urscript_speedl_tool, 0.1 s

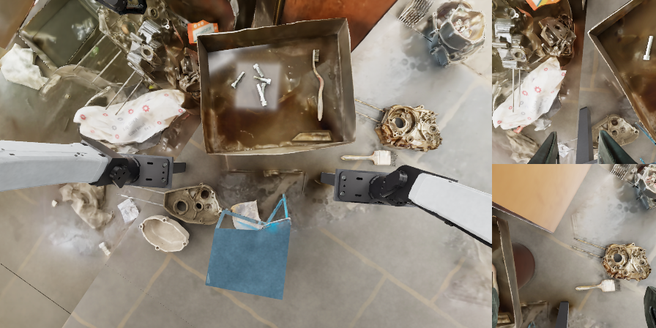R 377 242 206, 4 90 43, 100 0 -8, 98. L -175 305 235, 0 98 18, 87 9 -48, 28. Camera 933, -3 100 0, 100 3 0

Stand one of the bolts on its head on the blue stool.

speedl(in_tool([0.000, 0.000, 0.000, 0.00, 0.00, 0.00]), a=5) # right
rq_move(0) # right
speedl(in_tool([0.041, 0.106, 0.092, -0.08, -0.22, 0.41]), a=5) # left
rq_move(182) # left
